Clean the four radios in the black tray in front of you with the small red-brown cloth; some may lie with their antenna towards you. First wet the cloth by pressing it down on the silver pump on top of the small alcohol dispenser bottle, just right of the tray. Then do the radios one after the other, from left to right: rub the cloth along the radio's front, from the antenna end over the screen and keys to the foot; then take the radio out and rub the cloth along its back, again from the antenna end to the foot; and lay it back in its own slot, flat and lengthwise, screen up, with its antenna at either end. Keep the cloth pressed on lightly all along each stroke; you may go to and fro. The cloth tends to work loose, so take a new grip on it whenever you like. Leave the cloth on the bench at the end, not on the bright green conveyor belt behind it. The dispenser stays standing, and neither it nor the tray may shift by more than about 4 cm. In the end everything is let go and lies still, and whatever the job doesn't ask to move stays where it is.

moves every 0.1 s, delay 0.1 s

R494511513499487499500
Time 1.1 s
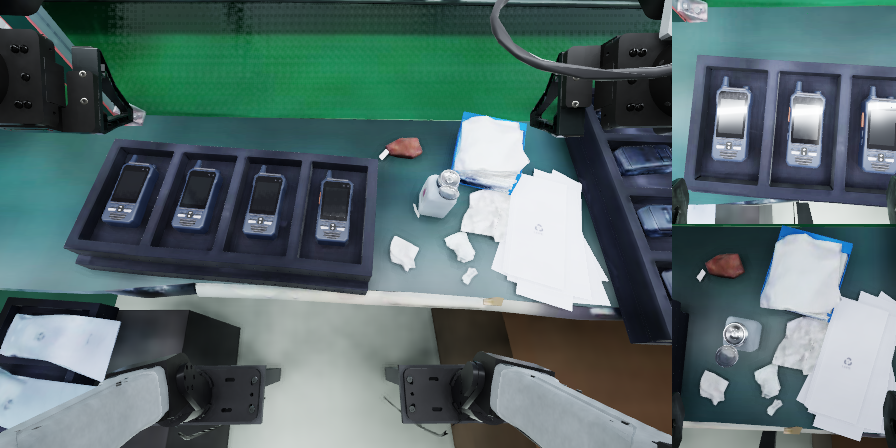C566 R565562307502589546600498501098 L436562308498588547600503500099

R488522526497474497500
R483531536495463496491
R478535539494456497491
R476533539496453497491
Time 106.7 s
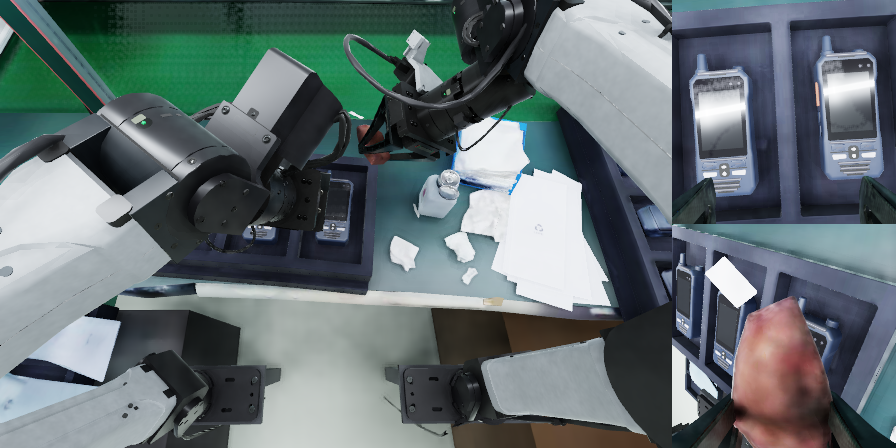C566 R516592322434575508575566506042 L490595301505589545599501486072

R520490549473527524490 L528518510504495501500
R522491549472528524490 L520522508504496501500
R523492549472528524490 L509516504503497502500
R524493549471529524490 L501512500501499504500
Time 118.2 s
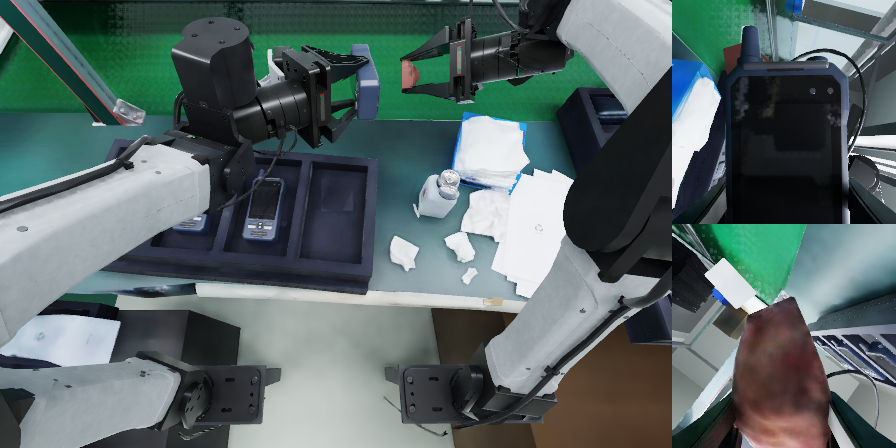C566 R527588352413543524510563423042 L511577335584516552500404529054

R468494502496500501490 L500493500
R470495497494501501490 L500493500
R478496494495502501490 L500493500
R481497493495503500490 L500493500
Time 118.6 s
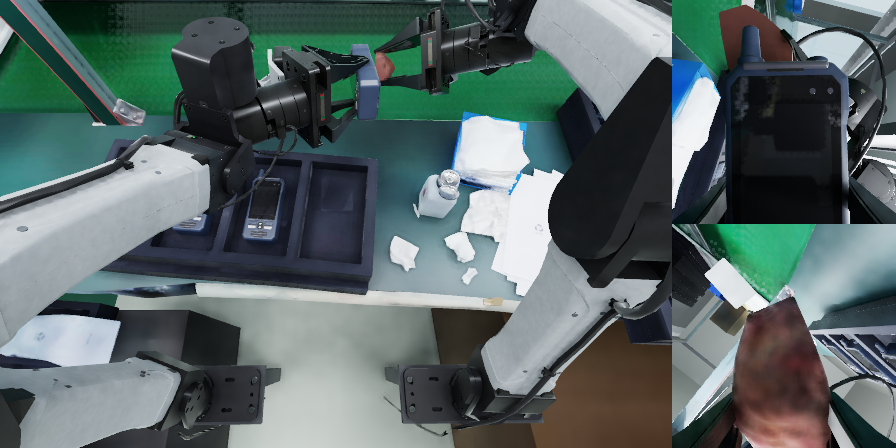C566 R515586353412543523511564424042 L511577335584516552500404529054

R481498492496503500490 L500493500
R481499492496502500490 L500493500
R485496482495500501490 L502493499
R488493473495499502490 L503493498
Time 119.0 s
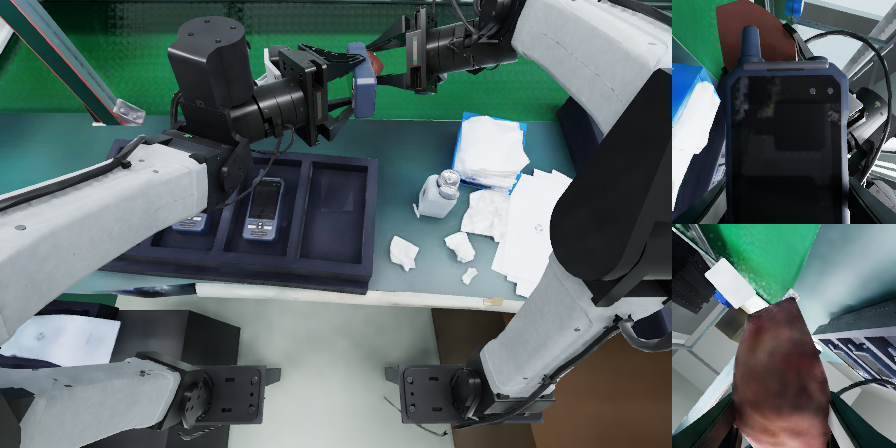C566 R513586353415545527509563423042 L510577336583516553500405530054

R489489465497497503490 L503493499
R488485462498495504490 L502494499
R488483462499494504490 L502494499
R488482461500494504490 L503495499
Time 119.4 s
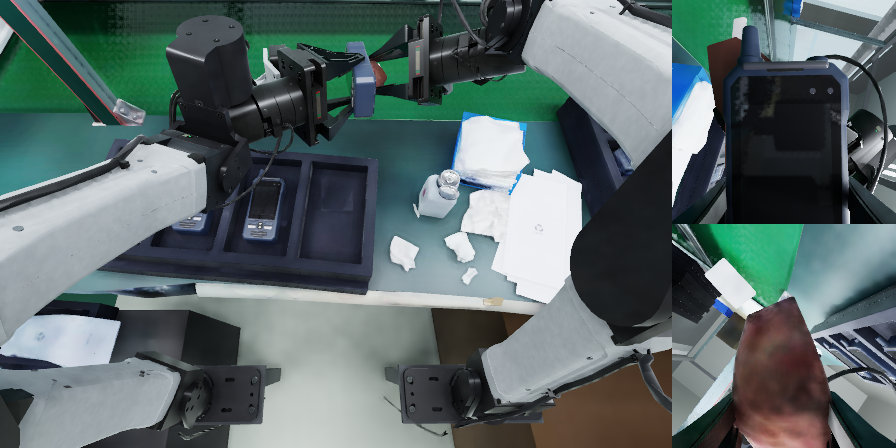C566 R514585345417547528508560421042 L510576336583516553499404529054

R488482460500494505490 L503496500
R488482460500493505490 L503496500
R488482459499493506490 L503497500
R488481459499492507490 L502497501
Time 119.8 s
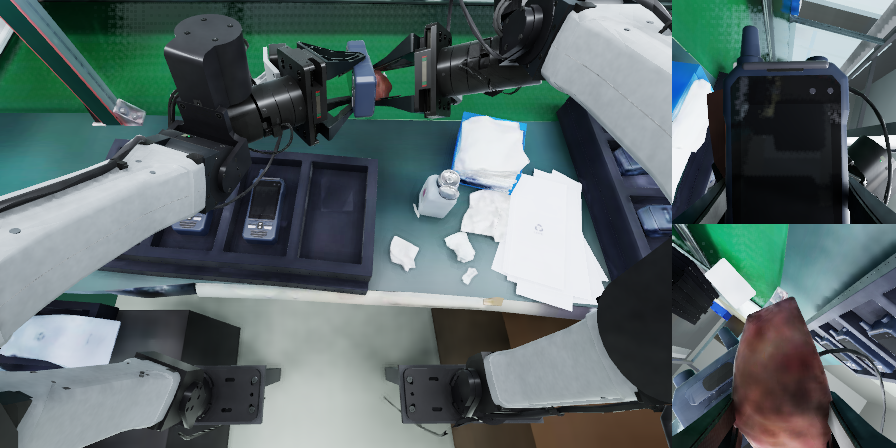C566 R514582337418549530508561421042 L510576336584515552499404529054

R488480458500492507490 L502498501
R487479458501492508490 L502498502
R487479458501491508490 L501499503
R487480458500491508490 L501499504
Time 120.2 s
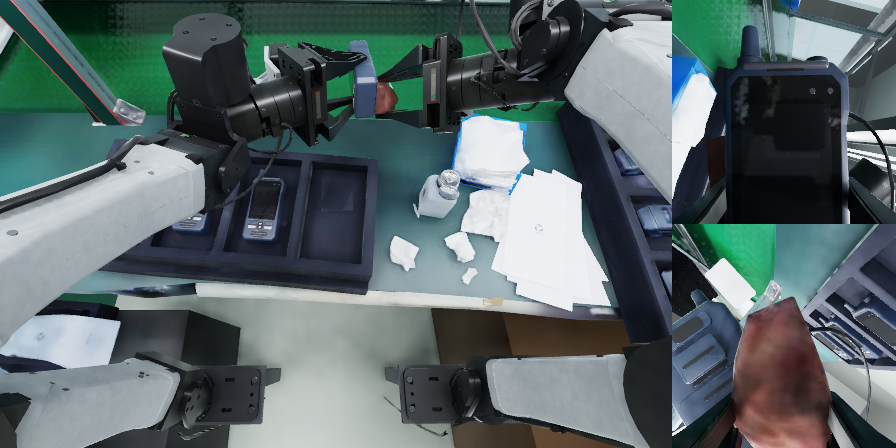C566 R515579328419550530507560421042 L510575335585515550500404529054

R486483467500491508490 L501500504500497501490
R486486476501491508490 L500500505500497501490
R485489482501491508490 L500500506501496501490
R485490484501491508490 L500501506500496501490
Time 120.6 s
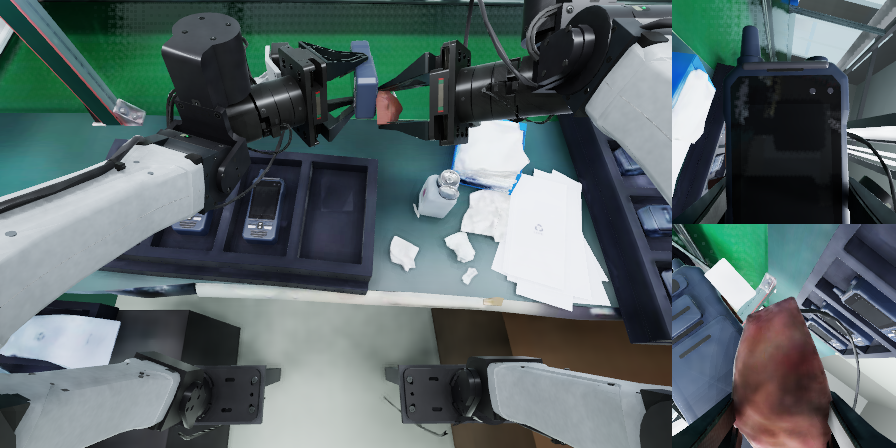C566 R515577323418550530507560420042 L511575334586514550500404529054

R486490484500491508490 L500501506500496502490
R486491484500491508490 L500501506500496501490
R486490485501491508490 L500500506501496501490
R486490485501491508490 L500501506500496501490
R497489479500491508490 L500501506500496501490
R507488473500491508490 L500500506500496501490
R532489484504490507490 L500501506500496501490
R557493505510492504490 L501500505500497501490
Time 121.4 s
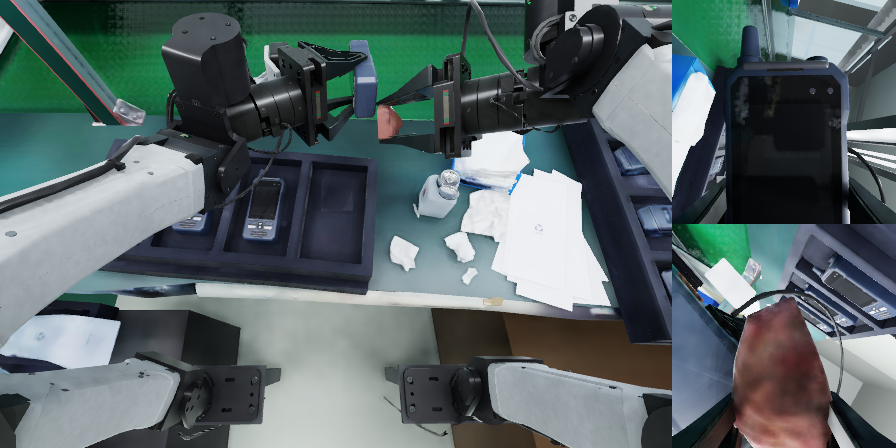C566 R518576314415548520509551414042 L510575335585515551499404528054

R553499525524483499490 L501500504
R537508531536472495490 L501500503
R517510530544468492490 L499506494502501514490
R508511526547469489490 L497512485504504527490
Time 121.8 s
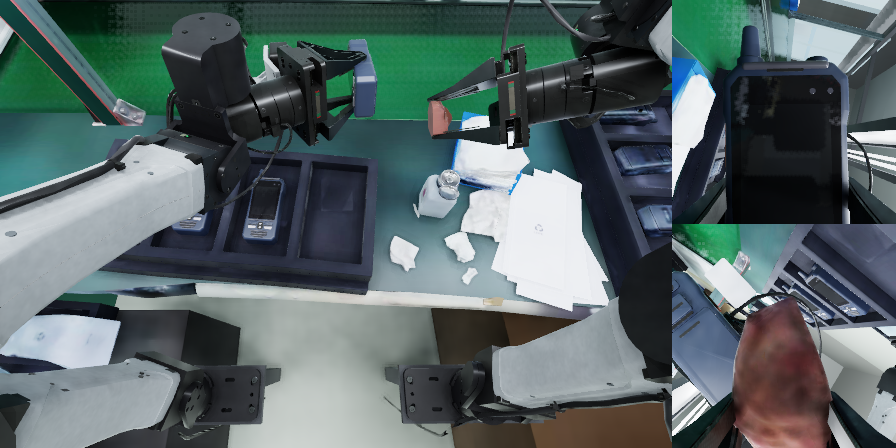C566 R532577321412547511524564427042 L510578334584521550503406534054

R505512521544471487490 L495506479512508536490
R503514518539471486490 L496493480521512538490
R501518518536470485490 L496492481524514540490
R502521518534470484490 L495499482523514541490
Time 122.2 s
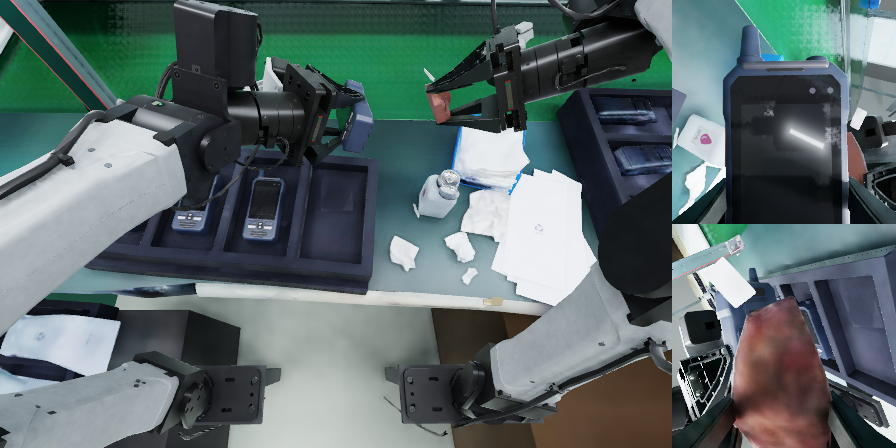C566 R533579327416553509547581464042 L508584326576549542537414534054

R503521517533469483490 L492505483521513543490
R504520517532469482490 L490507484519513544490
R505521516532467482490 L488507485518512544490
R506521516531466481490 L486506486518511544490
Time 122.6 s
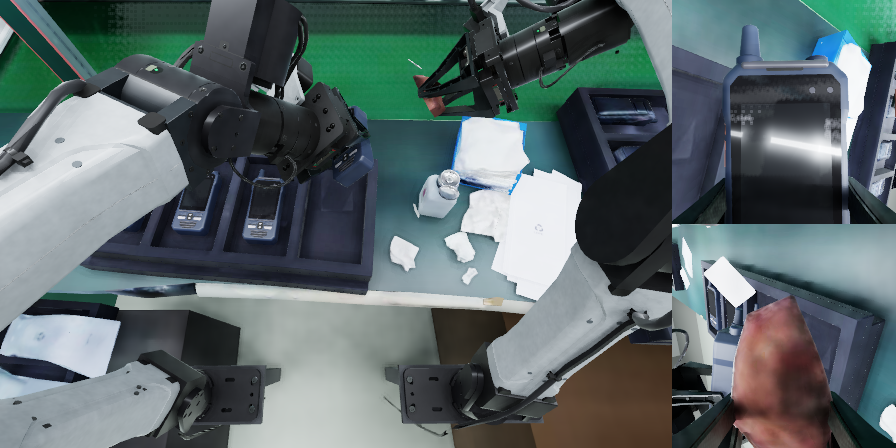C566 R533583333425566505566573515042 L507588315554576537577438514054

R507522517530465481490 L484510486516510545490
R507522517529464480490 L482513486515509545490
R508521517527462479490 L483523490514508543490
R509521518526461479490 L484534493512507541490
